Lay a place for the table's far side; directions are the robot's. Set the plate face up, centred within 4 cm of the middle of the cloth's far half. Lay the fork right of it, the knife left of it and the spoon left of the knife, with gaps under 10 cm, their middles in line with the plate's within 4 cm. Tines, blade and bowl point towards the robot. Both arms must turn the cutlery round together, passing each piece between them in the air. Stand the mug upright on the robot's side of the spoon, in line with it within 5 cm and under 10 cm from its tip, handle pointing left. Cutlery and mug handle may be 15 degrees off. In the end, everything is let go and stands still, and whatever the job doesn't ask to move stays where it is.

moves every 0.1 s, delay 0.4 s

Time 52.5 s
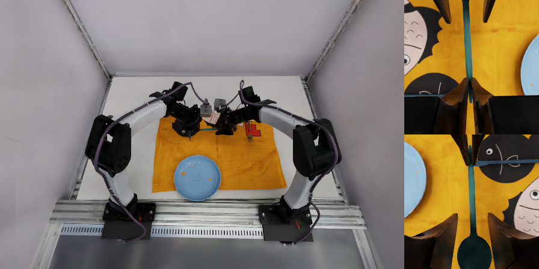C560 R508687369415553500501502600016 L492687368572569499500499400006

R500500501500500500494
R500500500500500500494
hold
hold
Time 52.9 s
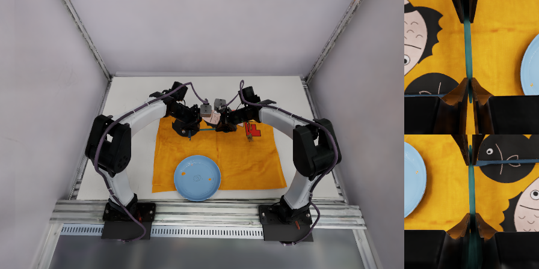C560 R508687369415553500501502600007 L492687368572569499500499400006

hold
hold
L499501500500500500540
L499501500500500500540
L500501500500500500540
L500501500500500500511
L500501500500500500507
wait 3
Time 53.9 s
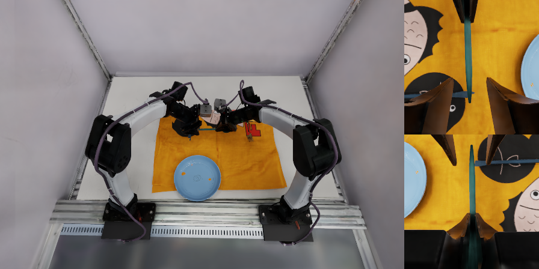C560 R508687369415552500501502600007 L492687368572569499500499400049

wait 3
R504500501 L493496500
R506500501 L487492500
R513500500 L475484500
R519500499 L466475498
R526497499499502500494 L465469501500496500500
R529494497499504500494 L469467502501492500500
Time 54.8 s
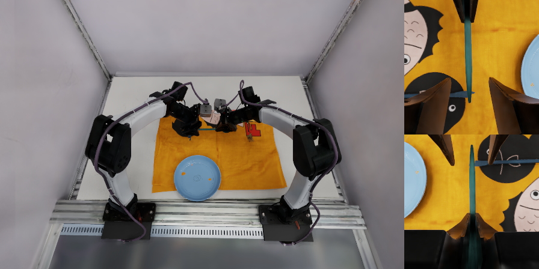C560 R508687369415552500501502600007 L491687368572569500500499400053

R522487496499508500494 L475474504500486501500
R515477496501511500494 L477482507498481502500
R499470500503515501494 L476490511497475503500
R487469507504519500494 L474495515497472504500
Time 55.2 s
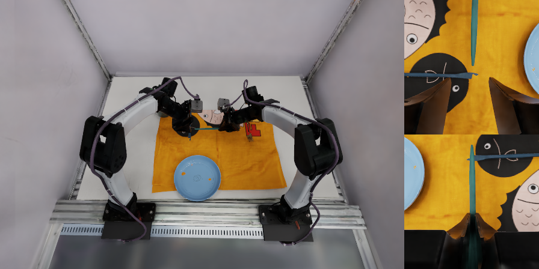C560 R512688370415553501503503600007 L482683371571570504506500400053

R477474513503523499494 L473497518497470504480
R469477515502526499494 L473497520497469504480
R468478518502529499494 L473496522497469504485
R470476521503532500494 L473497521497468504500
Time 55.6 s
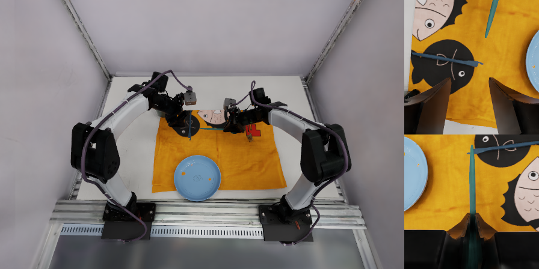C560 R516684368415552507511505599007 L476677374568571516522500402053

R470472523504533501494 L473496521498468504500
R471470525505534501494 L473494523499468503500
R471467526506535502494 L472491525500468503500
R470463530507535502494 L472489526500468503500
